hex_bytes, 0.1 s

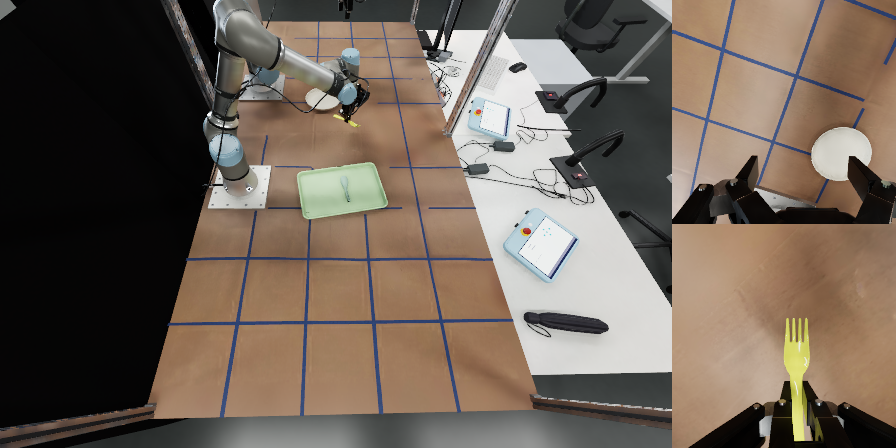R 69 916 1146, 0 100 0, -59 0 -81, 13. L 47 646 1599, -4 100 -1, 35 0 -94, 88. Camera 988, 1 87 50, 100 -1 0

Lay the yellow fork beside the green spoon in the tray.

8F68C67FE7FE802885FFF800800800800800800000
